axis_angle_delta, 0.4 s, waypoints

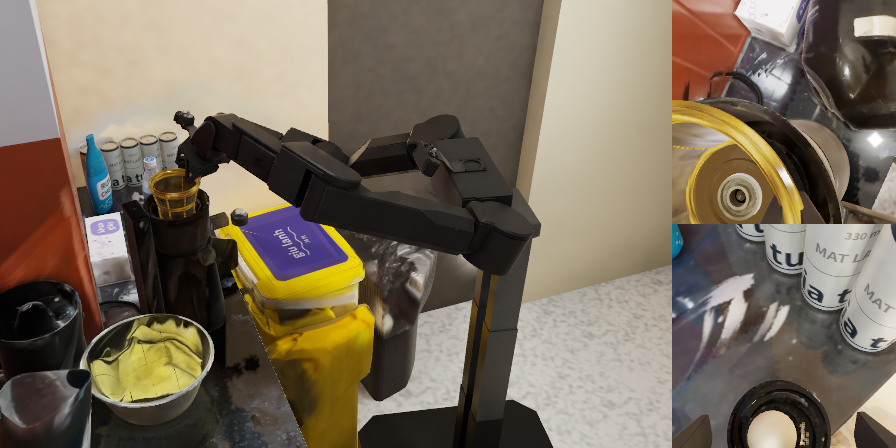R 770 -590 137, 63 -32 -70, -47 -88 -1, 62. L 727 -87 362, 47 -30 -83, -77 -59 -23, 6. Base. Camera 626 1447 1262, -12 -82 -56, -99 15 0

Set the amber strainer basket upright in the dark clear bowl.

right position: 0.3 -0.2 -0.5; rotation: 0.48 0.80 -0.36 0.2; gripper: 6.1
left position: 0.0 0.0 -1.4; rotation: 0.49 0.81 -0.32 0.3; gripper: 0.0
base: 0.0 0.0 0.0
